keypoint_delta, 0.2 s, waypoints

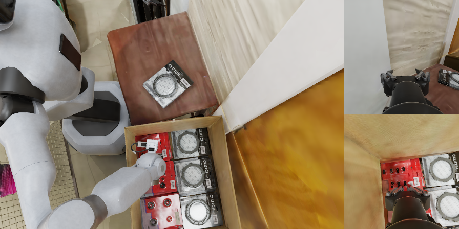R -87 1095 44, -3 98 17, 100 3 1, 11. L -19 823 685, 92 30 -24, -24 -1 -97, 90. Camera 976, 0 98 22, 100 0 0

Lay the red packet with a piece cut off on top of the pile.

R500500500512500500490500500
